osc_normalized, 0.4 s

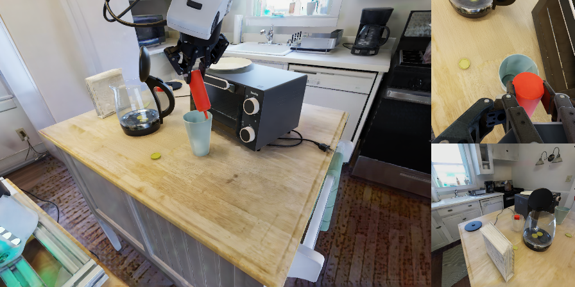R 427 -248 261, 33 46 -83, 88 -46 10, 34. Camera 33 -565 399, 69 47 -55, 54 -84 -4

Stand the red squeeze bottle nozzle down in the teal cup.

[0.098, 0.066, -0.057, 0.247, -0.086, -0.073, 0.99]
